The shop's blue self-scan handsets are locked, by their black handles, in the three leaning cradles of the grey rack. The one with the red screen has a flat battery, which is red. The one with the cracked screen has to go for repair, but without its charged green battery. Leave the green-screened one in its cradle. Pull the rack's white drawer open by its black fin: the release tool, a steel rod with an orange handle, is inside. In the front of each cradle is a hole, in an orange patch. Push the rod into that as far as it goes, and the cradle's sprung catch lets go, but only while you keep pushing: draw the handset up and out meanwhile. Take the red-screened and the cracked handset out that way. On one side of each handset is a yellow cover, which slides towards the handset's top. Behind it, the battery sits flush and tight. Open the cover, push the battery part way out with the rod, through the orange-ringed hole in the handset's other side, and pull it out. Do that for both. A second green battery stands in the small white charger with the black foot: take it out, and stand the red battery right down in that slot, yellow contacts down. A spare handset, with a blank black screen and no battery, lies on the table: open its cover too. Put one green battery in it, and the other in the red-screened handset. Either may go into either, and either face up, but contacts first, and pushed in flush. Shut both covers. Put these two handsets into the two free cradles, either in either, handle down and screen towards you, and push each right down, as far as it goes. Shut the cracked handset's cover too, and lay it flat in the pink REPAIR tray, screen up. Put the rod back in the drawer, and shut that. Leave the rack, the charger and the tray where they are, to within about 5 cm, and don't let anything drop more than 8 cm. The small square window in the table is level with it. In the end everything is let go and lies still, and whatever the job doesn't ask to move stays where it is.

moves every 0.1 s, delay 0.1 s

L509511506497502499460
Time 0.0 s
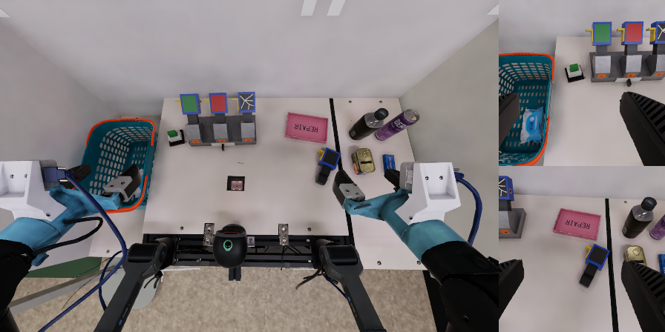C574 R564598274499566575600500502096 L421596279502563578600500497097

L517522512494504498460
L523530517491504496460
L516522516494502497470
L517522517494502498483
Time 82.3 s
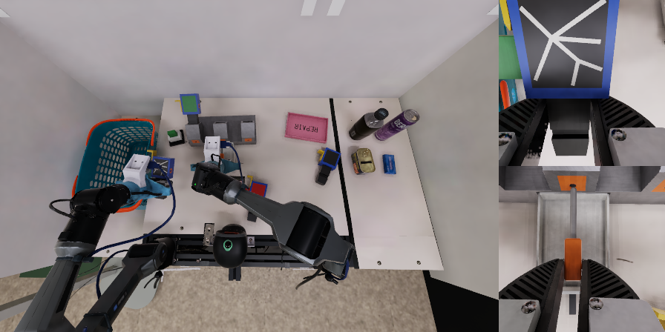C574 R473664303499589546600500502016 L421654282504593536599502483036

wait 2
R500505500498500500490
R501511501496500500490
R501516501494500500490
R500519501493500500490
R501520502492500500490
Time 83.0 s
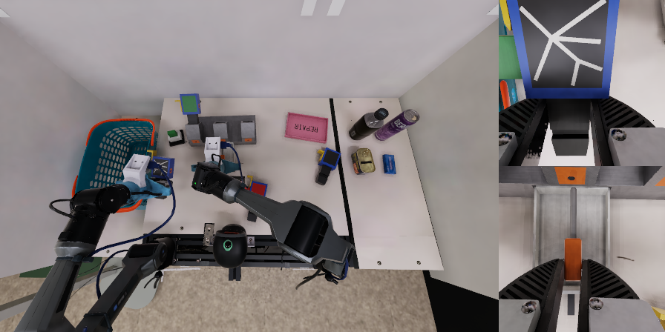C574 R473667303500591542600499502016 L421654282504593536599502483036

R501519502492500500490
R500513502495500501490
R500507501497500501490
R499503502498500501515
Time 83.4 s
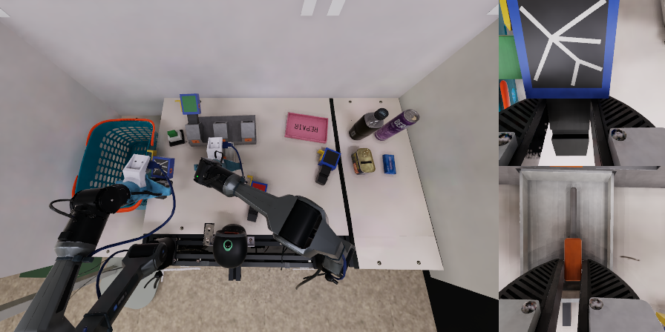C574 R474671303501593537600498502016 L421654282504593536599502483036

R498502502499500501515
R499502502499500501513
R500503501
R500503501
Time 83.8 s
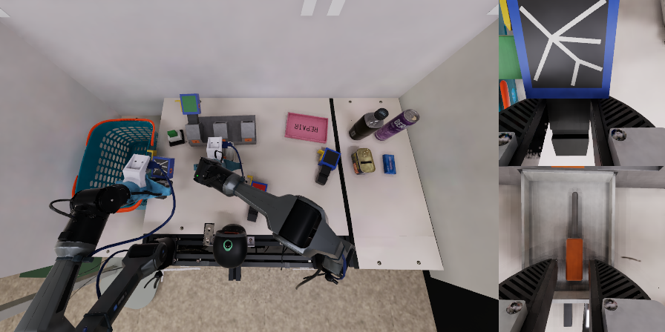C574 R474671303500593537600499502030 L421654282504593536599502483036

R499502501
hold
R498485500
R497469501
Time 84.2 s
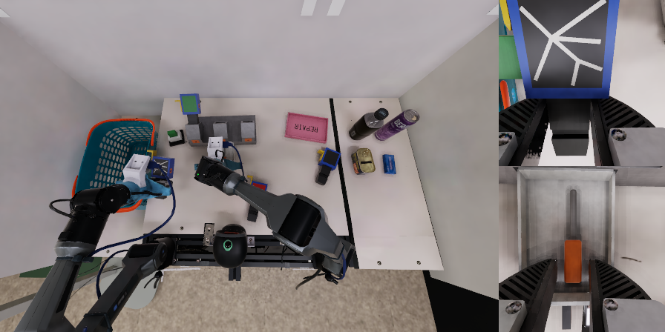C574 R473672303500593536600499502030 L421654282504593536599502483036

R499467500499500500500
R502475499
R503484498
R503492484500501499500
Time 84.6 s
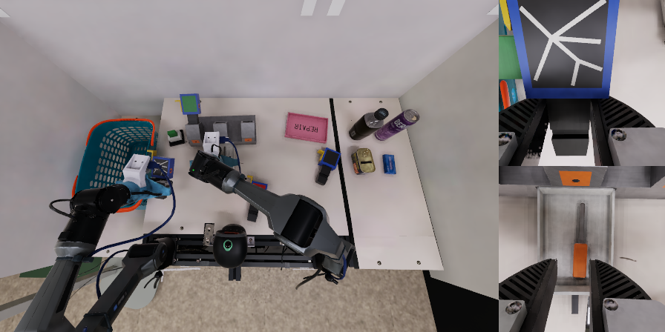C574 R472664304499593536600500503030 L421654282504593536599502483036

R502495471502500500500
R502497462
R499497459504500500500
R499496473504500501500
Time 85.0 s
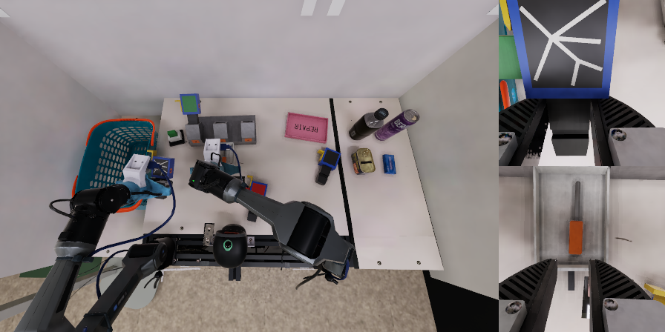C574 R473664294500593536600499502030 L421654282504593536599502483036

R500496486503500501500
R501511496
R502526501
R502526501
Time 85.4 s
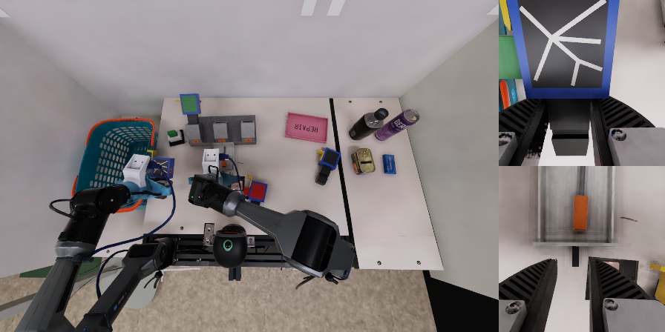C574 R472666290498593538600501503030 L421654282504593536599502483036

R501519500
R502510500
R502503514502500499500
R503501528503500498500
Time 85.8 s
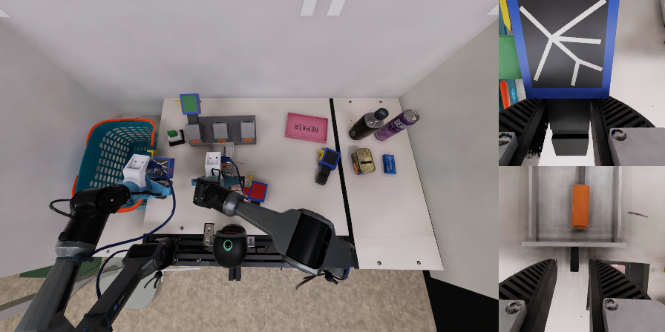C574 R472671290498593538600501502030 L421654282504593536599502483036

R502500538503500498500
R502498542504500498500
R503497541504500498500
R503497540503500499500
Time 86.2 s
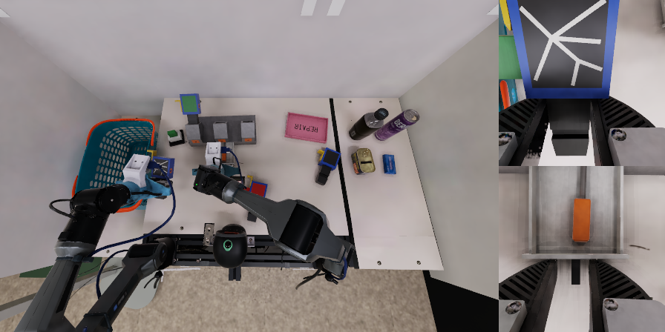C574 R472672301498592540600501502030 L421654282504593536599502483036

R503497540503500498500
R503496541504500498500
R503497533503500499500
R503497526
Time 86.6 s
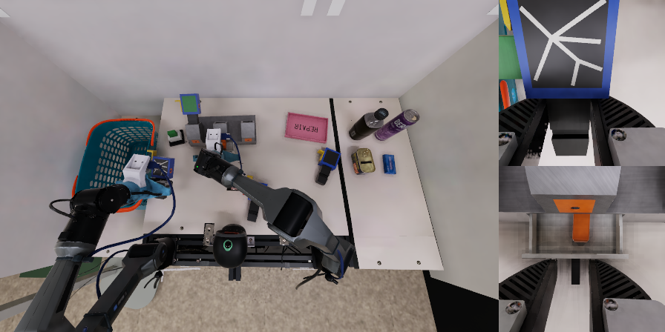C574 R472672314499590543600501502030 L421654282504593536599502483036

R503497522502500499500 L511502498500497500490
R503497521 L523504496500495499490
R503498513 L530506494499492499490
R503498507 L531507493499491500490
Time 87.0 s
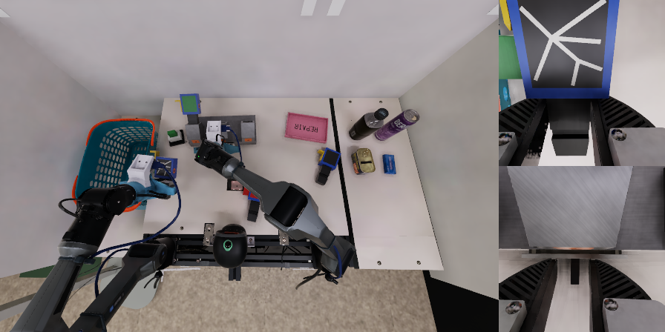C574 R472672322498590544600500503030 L426655282503594535599502486036

R503486494 L526506494499492500490
R503474485 L522507494498493500490
R502464477 L519507494497494500490
R502469479 L513505495498496501490
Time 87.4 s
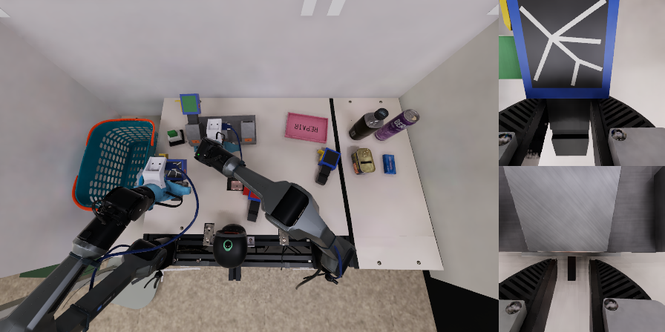C574 R473668321499590544600500502030 L435656280500594534600501495036

R515482483499500498540 L513503496498496501490
R532494489497500497540 L516503496498496501490
R543500493496501496536 L519503495498495501490
R546499497496501496517 L527505493497492500490
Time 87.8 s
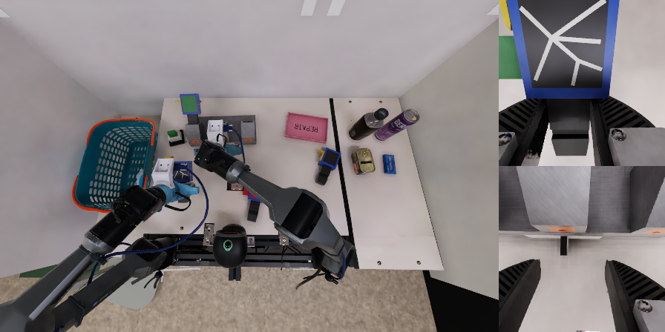C574 R477662315501590543600498503068 L440657279498595531600501501036

R545497497496501497507 L534506492495490500490
R543497496496500497500 L537507491494489500490
R543497495496501498500 L539507490493489500490
R543497495496501499500 L539507489493488500490
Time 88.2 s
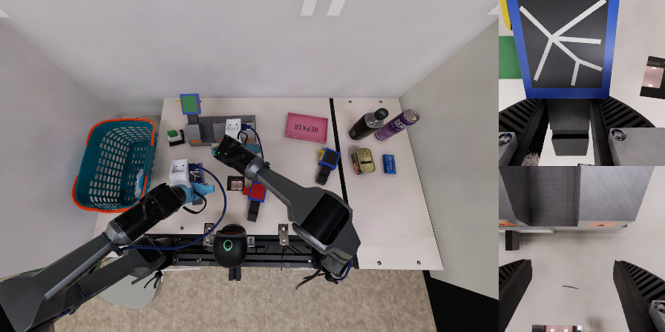C574 R493662314505592538600494501080 L452659276496596526599501511036

R543498495496502500500 L538507488492488500490
R543498495497502500500 L537511487491489499490
R543498494497503500500 L536514486490489498490
R543498494498503500500 L535516486490490498490
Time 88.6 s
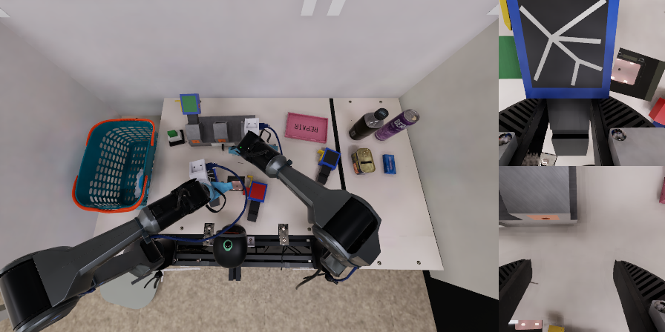C574 R507662313507594533600493499080 L466662274495598518597501524036

R543498494498503500500 L522511489493493499490
R543498495498504501500 L509506492496497500490
R543498495498505501500 L501502494
R543498495499505501500 L499501495
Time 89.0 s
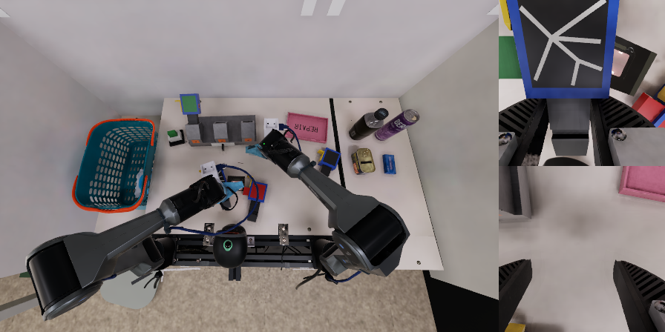C574 R522662311508595530600494494080 L473665272495599511595501531036

R543499494499506501500 L499500496
R542499494499506502500 L499500495
R542499494500507502500 L499501496
R543499494500507502500 L499501497
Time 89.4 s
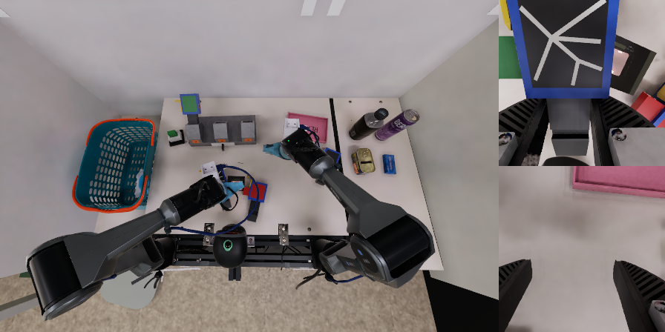C574 R537661310509596528599495487080 L473665272496599511595501531036

R542499494501507502500 L498500498
R542499494501508502500 L498500498
R542499495501509502500 L498501499
R542499495501509502500
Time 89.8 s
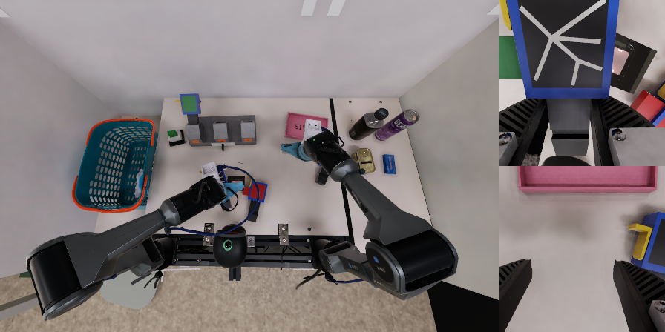C574 R553661308509596527597497476080 L473665271495599511595501531036

R542499494501509502500
R542499494502509501500
R538499494502509501500
R527499496502506501500
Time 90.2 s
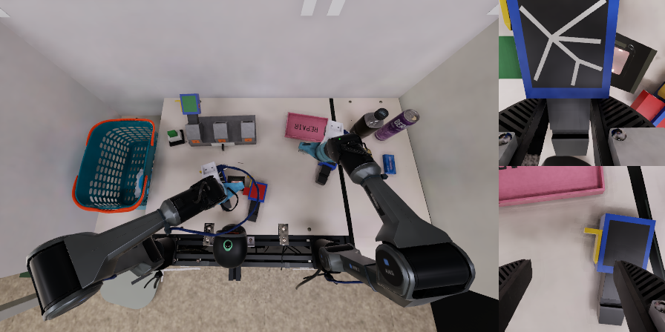C574 R566661306511596527594499466080 L473665271495599511595501531036

R521504496500505501500
R517507497499504501500
R516508497499504501500
R513510496498503501500
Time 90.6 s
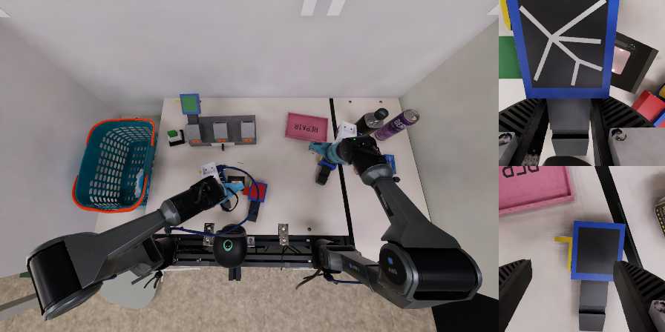C574 R574661306512595528592500460080 L473666271495599511595501531036

R510510496498502501500
R508509496
R507508496498502501500
R507508496
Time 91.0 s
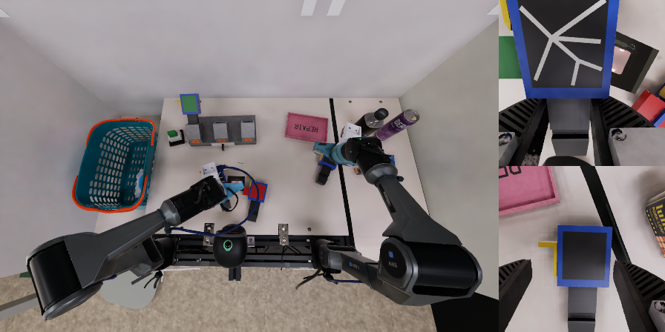C574 R578663305512596527591500458080 L473666271495599510595501531036

R507508496498502500500
R506507497
R503506497
R501504497
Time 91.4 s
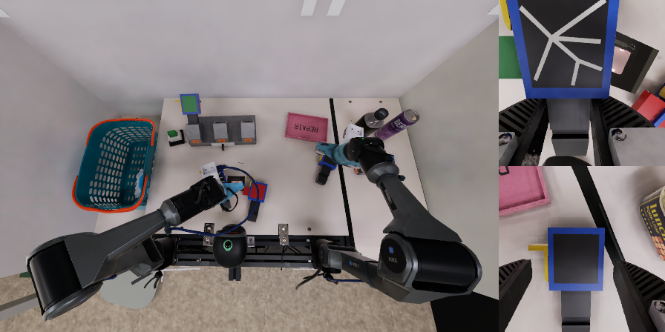C574 R580665305512596525590500456080 L473666271495599510595501531036

R500504497
R500504497
R500504497
R500503498
hold
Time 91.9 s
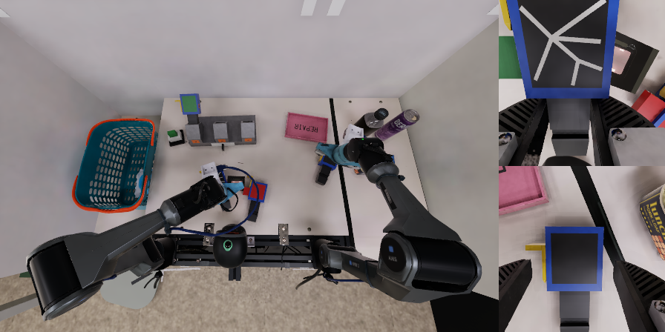C574 R580665304512596525590500456080 L473666271495599510595501531036

hold
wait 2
R499507500 L500505500498500500490
R499514500 L499511500496500499490
R498519500 L499516500494500498490
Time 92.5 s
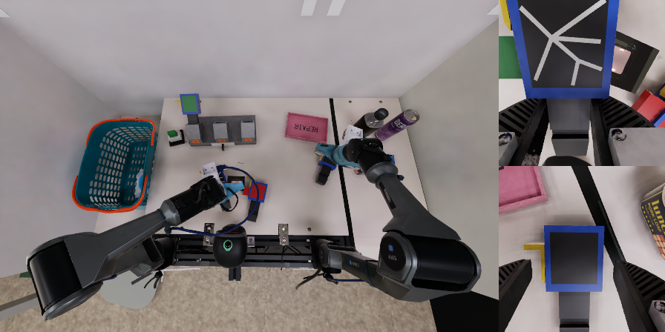C574 R580667304512596525590500456080 L473666271495599509595502531036

R498520500 L500518500493500497490
R499513501 L502518501494500496490
R499506501 L503517501494501496490
R503501509 L503512501496501497490
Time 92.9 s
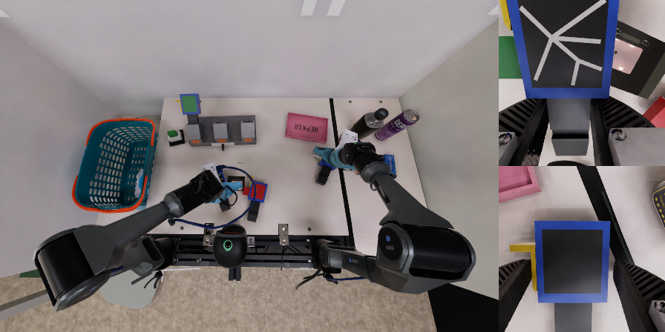C574 R580673304512596524590500456080 L472671271497600502595502531036

R507499515 L502507501
R510498522 L502503501500500499520
R512496524 L502502501500499500520
R511496523 L501486501507499502517
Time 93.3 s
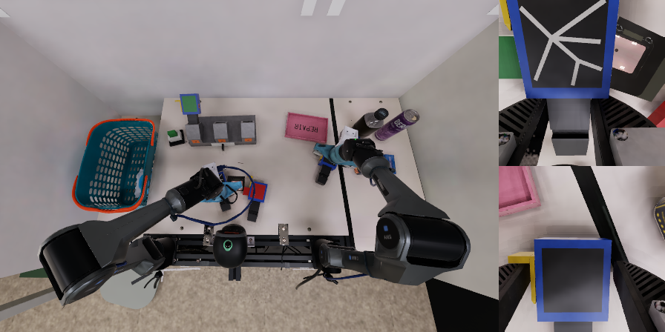C574 R582674308512596524590500456080 L472673271499600499595502530045

R510496522 L501471502513499504500
R507496515 L501473502512500504500
R504496508 L495473508508507500479
R501497504 L488474513505514497479
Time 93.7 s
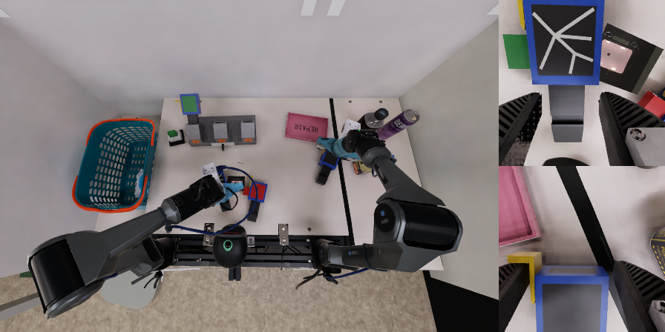C574 R585674314512596524590499457080 L473666271497599510595500530046

R500497503 L484479518502517497488
R500497503 L482486520500515498500
R500496503 L483493519499513499500
R500497502 L483494519499512499500
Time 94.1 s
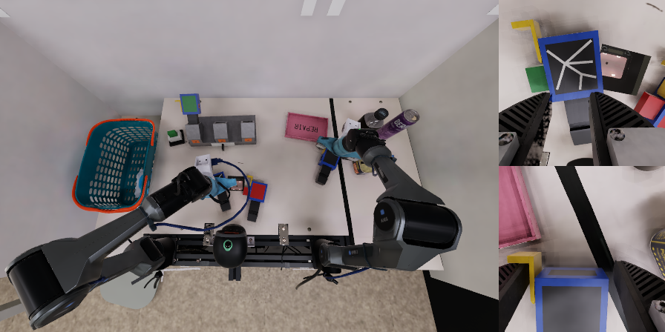C574 R585674314512596524590499456080 L467661278502599511599497513035

R499486500 L480494523499515499500
R497475498 L476494528499517499500
R497473497 L479495525499516499500
R497480498 L478497525499517499500
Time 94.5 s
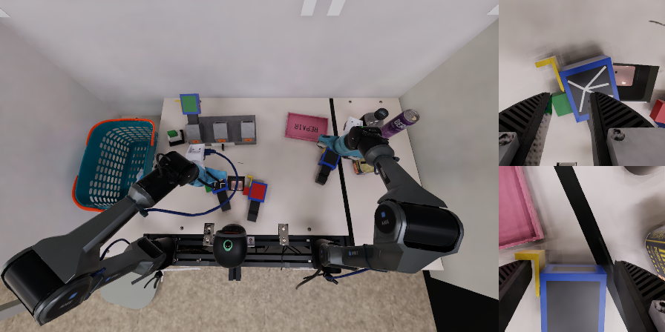C574 R585670314512596524590500456080 L460659285504599510600496499035

R497489498 L477498527499518498500
R497495498 L482498522499515498500
R491496485501499499488 L481498523501517498500
R485495472503500498488 L479498525501519498500
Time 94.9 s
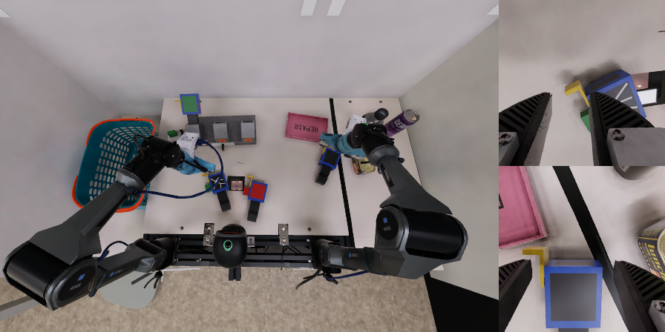C574 R585666313512596524589500455075 L453658295508599509598494480035

R487496475502500498493 L484499519501515498500
R486498473503500498500 L484499520502516498500
R485497470505499497500 L482498522502517498500
R488497475504499497500 L486498518502514498500
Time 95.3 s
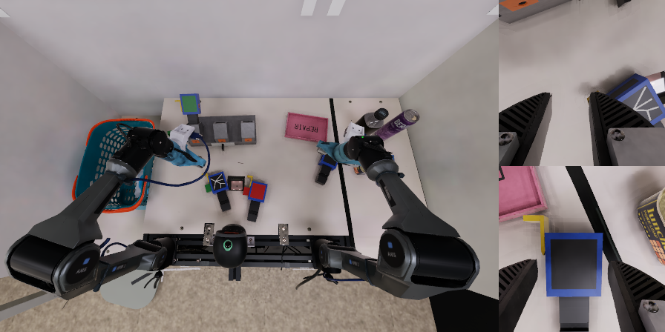C574 R581665305513596526589500454069 L447658301512599509593492464035

R487498473505499497500 L485498519503515498500
R485497470507498498500 L483498521504517498500
R488498476506498498500 L487499517503514498500
R493499487503498499500 L485499519504516498500
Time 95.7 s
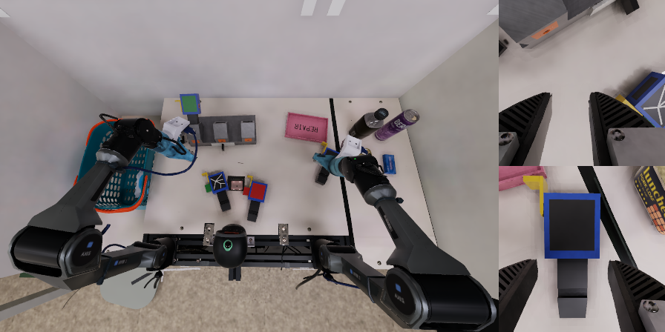C574 R576664295515594531589500455069 L441657308516598511585492448035

R497499497 L483498521505517498500
L481498524506521498500
L480497526508522499500
L481497525508522499500
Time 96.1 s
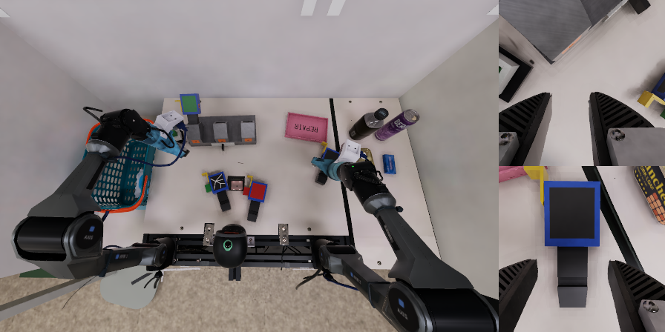C574 R575664293516593532589501455069 L435656316520597514573495432035

L481498524508522499500
L482498523509522499500
L483498523509522500500
L490498515506515500500
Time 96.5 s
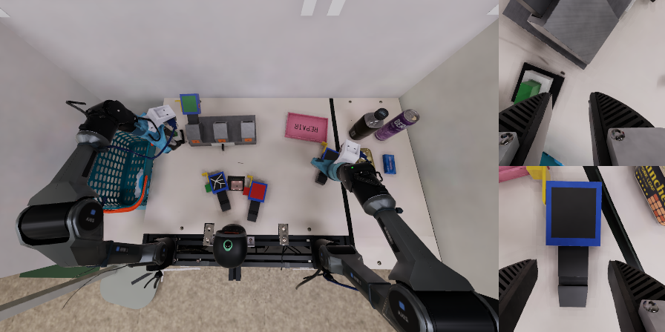C574 R575664293516593533590500456069 L428655325524595519555503416035

L491498513505513500500
L491499513505512499500
L491499513505513499500
L494500509504509499500
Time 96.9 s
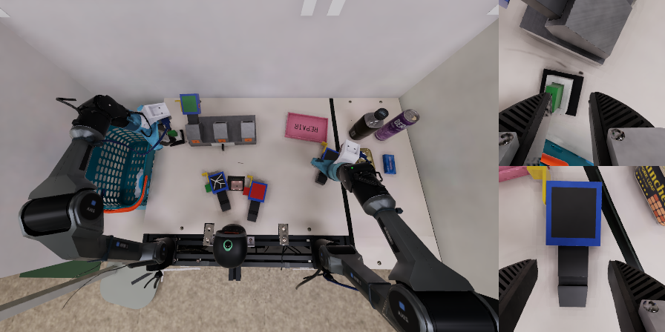C574 R575664293516593533590500456069 L424655330527594522539510408035

L496501507503507499500
L497502507502507499500
L496502508502507499500
L496502507502507500500
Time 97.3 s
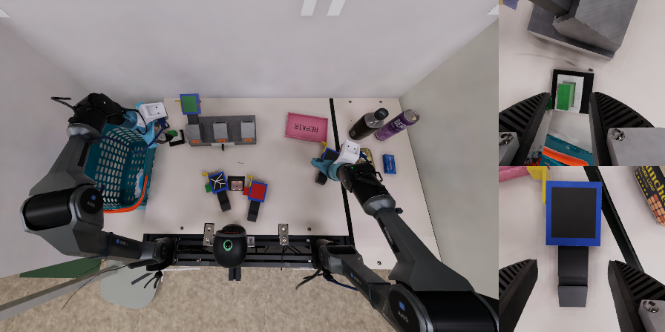C574 R575664293516593533590500456069 L422655333529593523531514406035

L497501506502506500500
L497501507502506499500
L498501505502505499500
L499501503501503499500
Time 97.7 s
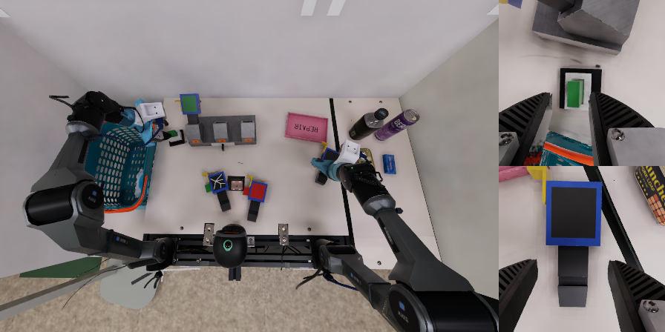C574 R575664293516593533590500456069 L420655335529593524526516405035

hold
L502501501
L502501501
L502501501
hold
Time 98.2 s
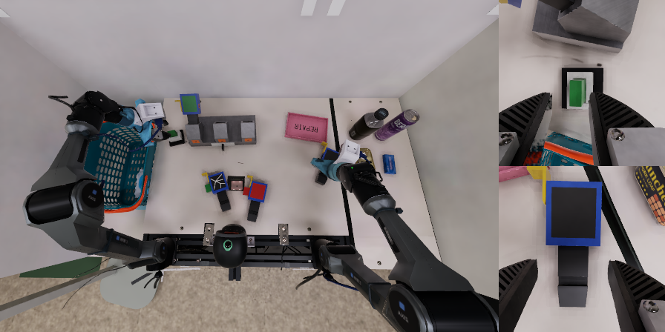C574 R575664293516593533590500456069 L420655335530592524524517404035

hold
hold
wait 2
R501510502497501501500 L501508498495500506500
R503520504494501503500 L502516497490499512500
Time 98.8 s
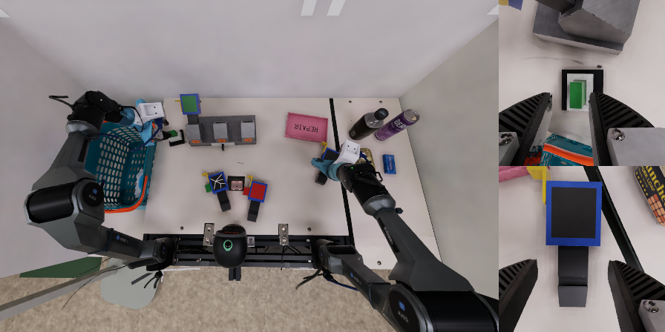C574 R575664293516593533590500456069 L420656335530592524524517404035

R503527506491501504500 L504524498489499511500
R503529508491501505500 L506529499490500507500
R501519508494501504500 L503521499494500503500
R501509505498501502500 L501510499497500502500
